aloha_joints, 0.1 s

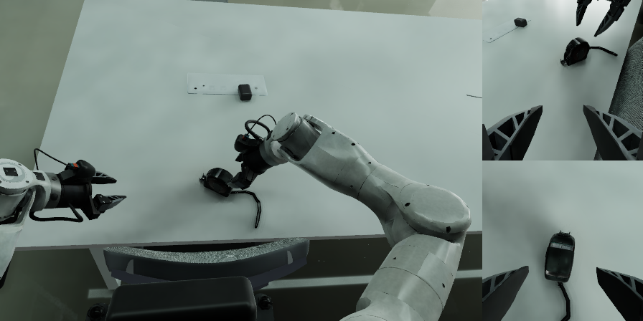R joints -8 -43 -9 -79 50 30 39, 515 -132 115, 20 48 -86, 93 -36 2, 79. L joints 81 -49 -87 -105 -3 39 -68, 435 173 158, 37 -66 -65, -87 -49 0, 49. Camera -3 -5 913, 57 -15 -81, -8 -99 12
[1.421, -0.851, -1.521, -1.834, -0.058, 0.679, -1.180, 0.62, -0.133, -0.748, -0.159, -1.385, 0.878, 0.532, 0.686, 0.99]

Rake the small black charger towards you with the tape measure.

[1.406, -0.850, -1.506, -1.832, -0.052, 0.686, -1.182, 0.61, -0.163, -0.712, -0.145, -1.416, 0.904, 0.521, 0.647, 1.00]
